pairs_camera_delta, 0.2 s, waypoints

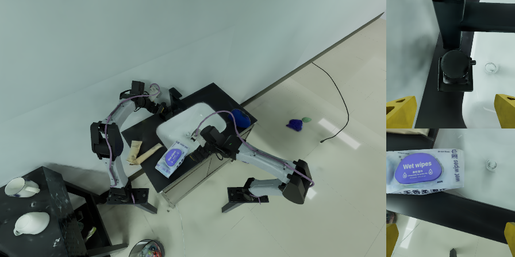R 32 96 842, -48 11 87, 60 -68 42, 94. L -221 -143 1004, 40 -3 91, 76 56 -32, 71. Camera 943, 1 -53 -85

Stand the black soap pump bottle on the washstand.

R: position x=+0 y=+0 z=+0 rotation rx=+0.2 ry=+0.3 rz=+0.6 | L: position x=+3 y=+0 z=+10 rotation rx=-0.3 ry=+1.9 rz=+0.6 grip=-1
